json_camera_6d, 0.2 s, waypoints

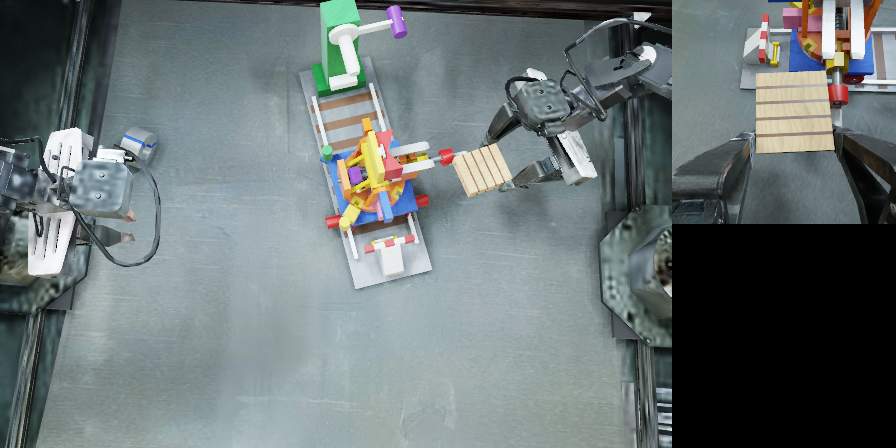R 209 -75 860, -67 45 59, -34 -89 30, 53. L -241 3 749, 48 25 84, 4 -96 26, 16. Camera 948, 1 -25 -97
{"right": {"position": [0.209, -0.075, 0.860], "rotation": [-0.660, -0.007, -0.752, -0.335, -0.892, 0.302], "gripper": 0.053}, "left": {"position": [-0.241, 0.003, 0.749], "rotation": [-0.877, 0.089, 0.472, 0.044, -0.964, 0.262], "gripper": 0.016}}

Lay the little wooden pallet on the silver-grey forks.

{"right": {"position": [0.200, -0.091, 0.873], "rotation": [-0.644, -0.035, -0.764, -0.280, -0.919, 0.278], "gripper": 0.012}, "left": {"position": [-0.241, 0.003, 0.749], "rotation": [-0.878, 0.087, 0.471, 0.044, -0.964, 0.261], "gripper": 0.016}}
